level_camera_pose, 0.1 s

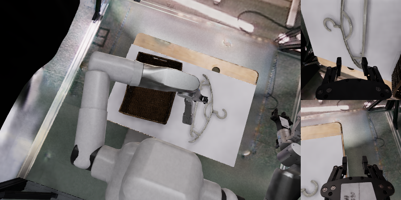R 607 934 129, 33 62 72, 90 3 -44, 30. L 242 963 196, 40 92 -4, -87 40 29, 40. Camera 1159, 0 98 20, 100 0 0
R652734282533562572590503456030 L560741299540592496413540529040

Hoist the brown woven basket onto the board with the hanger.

done
